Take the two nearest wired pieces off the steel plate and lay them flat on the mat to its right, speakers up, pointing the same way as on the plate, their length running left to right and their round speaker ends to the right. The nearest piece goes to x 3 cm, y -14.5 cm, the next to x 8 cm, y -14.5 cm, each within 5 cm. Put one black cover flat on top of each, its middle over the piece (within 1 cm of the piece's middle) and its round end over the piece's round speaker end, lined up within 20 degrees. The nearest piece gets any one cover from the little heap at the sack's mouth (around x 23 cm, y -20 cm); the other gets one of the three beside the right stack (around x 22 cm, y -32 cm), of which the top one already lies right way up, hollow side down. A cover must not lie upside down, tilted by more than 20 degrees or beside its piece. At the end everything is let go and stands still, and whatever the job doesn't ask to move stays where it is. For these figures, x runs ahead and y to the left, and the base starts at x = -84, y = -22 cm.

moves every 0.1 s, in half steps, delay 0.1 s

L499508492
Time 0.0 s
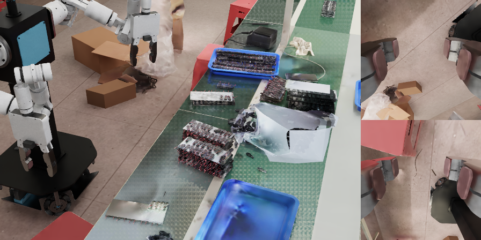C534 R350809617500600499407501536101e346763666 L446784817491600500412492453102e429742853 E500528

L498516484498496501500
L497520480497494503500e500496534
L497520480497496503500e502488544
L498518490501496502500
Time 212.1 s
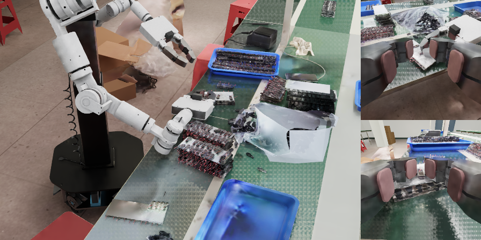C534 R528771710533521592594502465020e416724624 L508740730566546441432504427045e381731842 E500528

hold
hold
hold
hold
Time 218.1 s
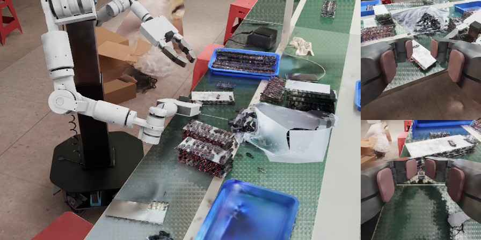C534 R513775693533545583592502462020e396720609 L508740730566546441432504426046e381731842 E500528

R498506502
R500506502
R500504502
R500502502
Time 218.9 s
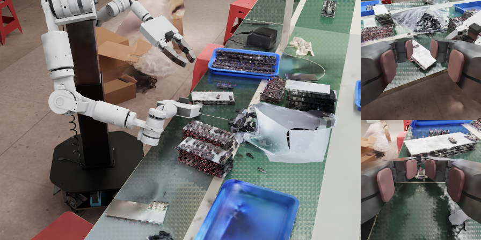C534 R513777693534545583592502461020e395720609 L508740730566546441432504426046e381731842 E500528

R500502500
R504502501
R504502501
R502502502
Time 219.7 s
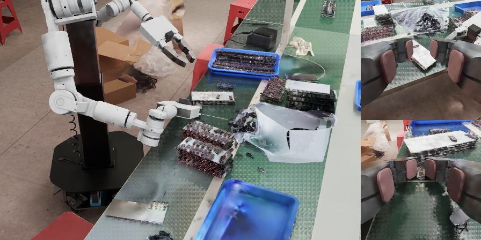C534 R513778693534545583592502461020e396720610 L508740730566546441432504426045e381731842 E500528

hold
hold
hold
hold
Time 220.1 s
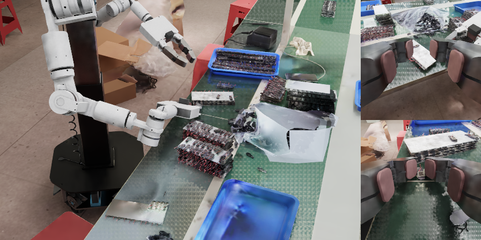C534 R513778693534545583592502461020e396720610 L508740730566546441432504426045e381731842 E500528

hold
hold
hold
hold
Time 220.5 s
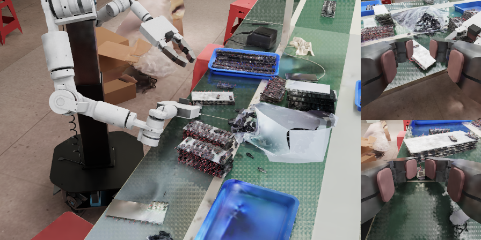C534 R513778693534545583592502461020e396721610 L508740730566546441432504426045e381731842 E500528

hold
hold
hold
hold
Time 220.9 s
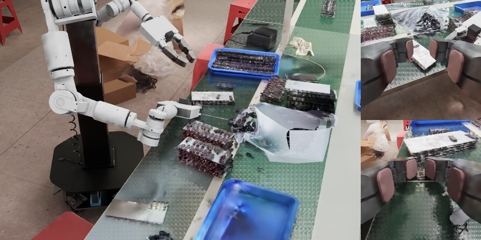C534 R513778693534545583592502461020e396721610 L508740730566546441432504426045e381731842 E500528

hold
hold
hold
hold
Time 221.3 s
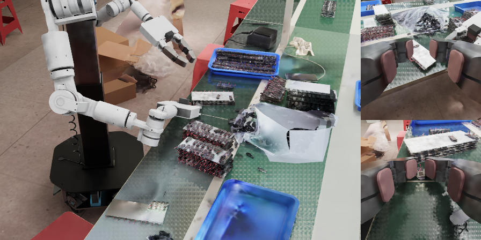C534 R513778693534545583592502461020e396721610 L508740730566546441432504426045e381731842 E500528

hold
hold
hold
hold
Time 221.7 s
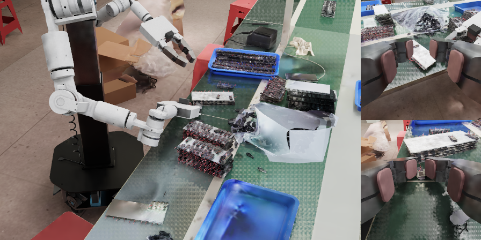C534 R513778693534545583592502461020e396721610 L508740730566546441432504426046e381731842 E500528

hold
hold
hold
hold
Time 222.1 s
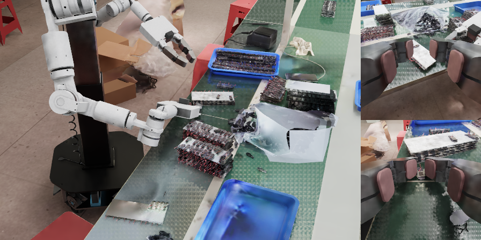C534 R513778693534545583592502461020e396721610 L508740730566546441432504426046e381731842 E500528

hold
hold
hold
hold
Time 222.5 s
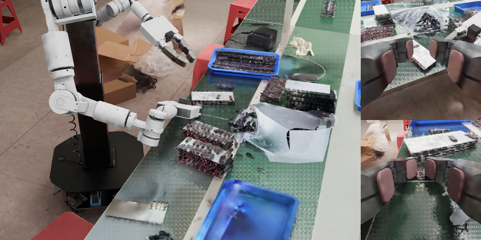C534 R513778693534545583592502461020e396721610 L508740730566546441432504426046e381731842 E500528

hold
hold
hold
hold
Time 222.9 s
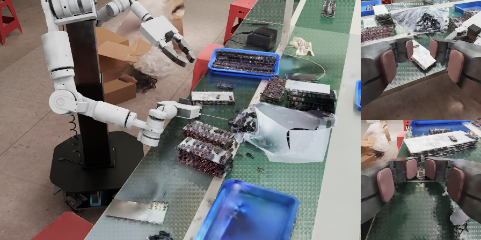C534 R513778693534545583592502461020e396721610 L508740730566546441432504426047e381731842 E500528

hold
hold
hold
hold
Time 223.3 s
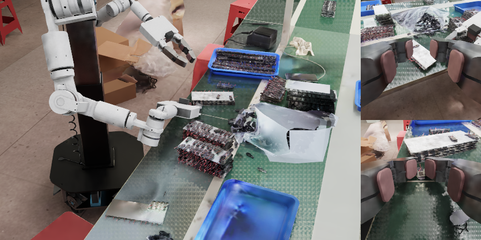C534 R513778693534545583592502461020e396721610 L508740730566546441432504426047e381731842 E500528

hold
hold
hold
hold
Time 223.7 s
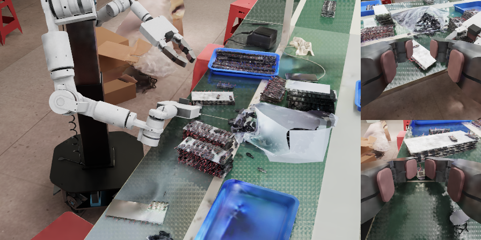C534 R513778693534545583592502461020e396721610 L508740730566546441432504426047e381731842 E500528

hold
hold
hold
hold
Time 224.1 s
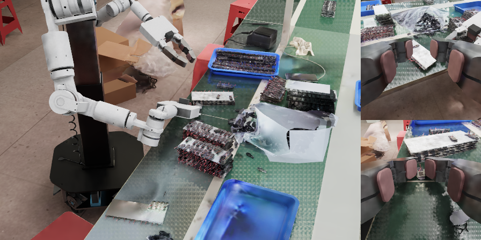C534 R513778693534545583592502461020e396721610 L508740730566546441432504426047e381731842 E500528

R501500496498500500524
R501498494498500500524
R501496496500500500510
R499490496
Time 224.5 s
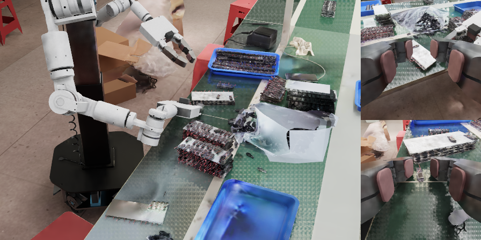C534 R514778693534545583592502461042e395720610 L508740730566546441432504427048e381731842 E500528

R497484496
R496490498
hold
hold
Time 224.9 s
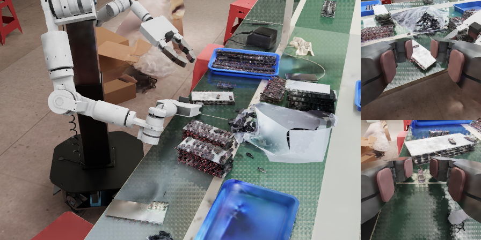C534 R513776693534545583592502461043e395720609 L508740730566546441432504427048e381731842 E500528

hold
hold
hold
hold
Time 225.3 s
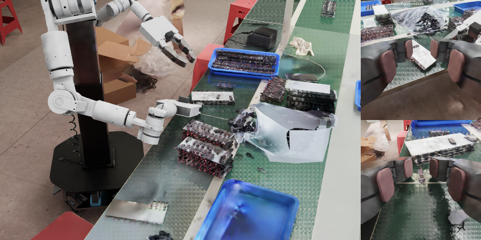C534 R513776693534545583592502461043e395720609 L508740730566546441432504427048e381731842 E500528

hold
hold
hold
hold
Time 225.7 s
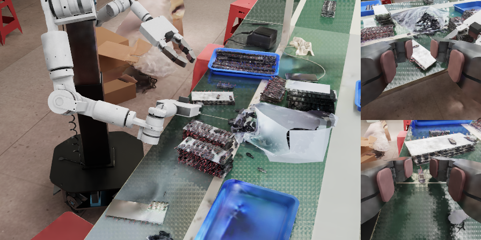C534 R513776693534545583592502461043e395720609 L508740730566546441432504427047e381731842 E500528

hold
hold
hold
hold
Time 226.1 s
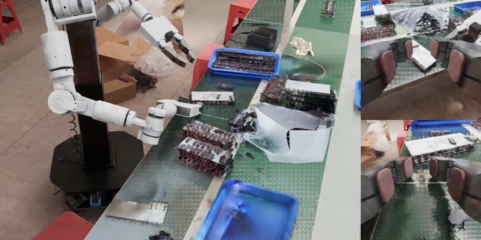C534 R513776693534545583592502461043e395720609 L508740730566546441432504427047e381731842 E500528

hold
hold
hold
hold
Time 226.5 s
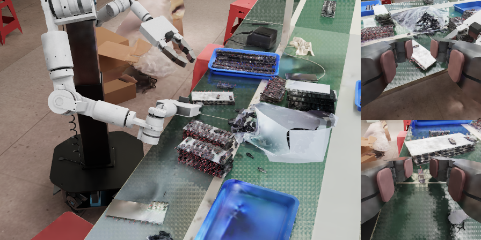C534 R513776693534545583592502461043e395720609 L508740730566546441432504427048e381731842 E500528

hold
hold
hold
hold
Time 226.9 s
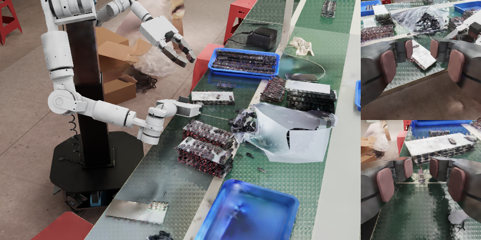C534 R513776693534545583592502461043e395720609 L508740730566546441432504427046e381731842 E500528

hold
hold
hold
hold
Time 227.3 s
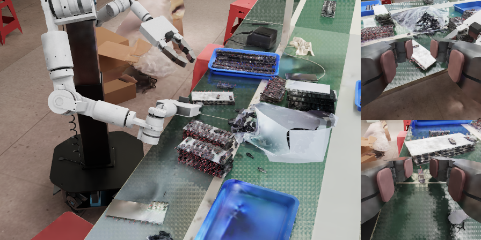C534 R513776693534545583592502461043e395720609 L508740730566546441432504427046e381731842 E500528

hold
hold
hold
hold
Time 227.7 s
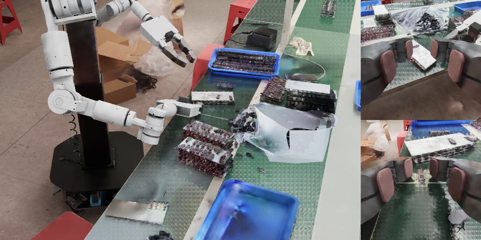C534 R513776693534545583592502461043e395720609 L508740730566546441432504427046e381731842 E500528

hold
hold
hold
hold
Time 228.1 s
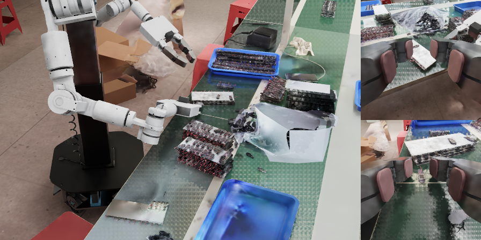C534 R513776693534545583592502461043e395720609 L508740730566546441432504427046e381731842 E500528

hold
hold
hold
hold
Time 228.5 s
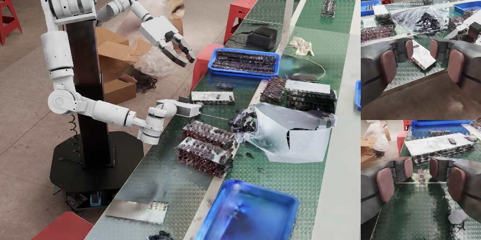C534 R513776693534545583592502461043e395720609 L508740730566546441432504427045e381731842 E500528

hold
hold
hold
hold
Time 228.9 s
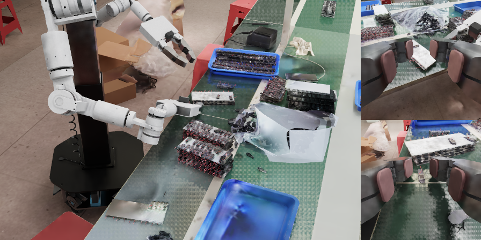C534 R513776693534545583592502461043e395720609 L508740730566546441432504427045e381731842 E500528

hold
hold
hold
hold
